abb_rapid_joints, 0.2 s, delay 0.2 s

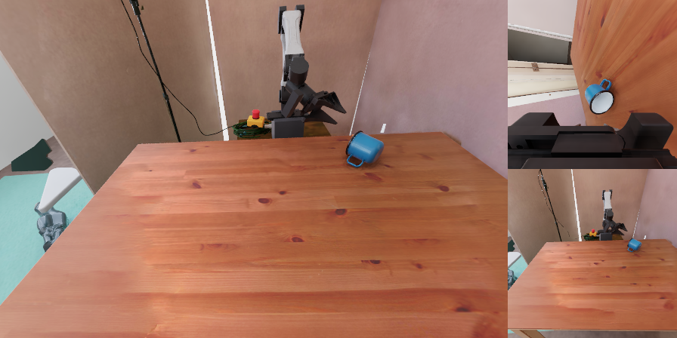R joints -4 78 35 6 -37 63, 331 111 122, 68 56 -47, -33 -34 -88, 46. Camera 994 -177 419, -80 0 -59, 4 100 -6
MoveAbsJ [-4.0,77.6,35.4,6.0,-37.5,63.0], vmax, fine, tool0;
g_MoveTo 45.7;

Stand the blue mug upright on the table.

MoveAbsJ [-9.8,87.1,23.9,46.2,-52.4,74.6], vmax, fine, tool0;
